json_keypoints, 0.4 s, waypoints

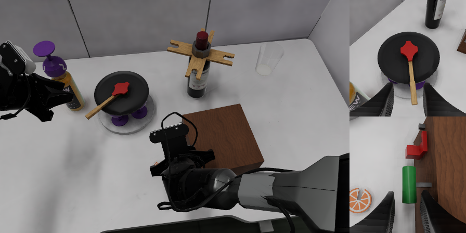R 270 -43 80, 59 -6 -80, 12 -98 17, 24. L 385 210 223, 45 -62 -64, -81 -59 0, 29. Camera 17 1 694, 51 -5 -86, -10 -99 0
{"right": {"points": [198.7, -35.8, 176.8, 266.8, -21.5, 76.5, 272.2, -64.9, 83.8]}, "left": {"points": [330.4, 284.5, 299.8, 365.0, 195.9, 222.6, 404.4, 224.9, 222.5]}}

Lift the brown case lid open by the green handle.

{"right": {"points": [201.2, -35.2, 173.4, 269.1, -31.0, 73.5, 272.4, -59.2, 78.7]}, "left": {"points": [330.2, 284.1, 299.4, 363.9, 195.2, 222.0, 404.4, 224.9, 222.0]}}
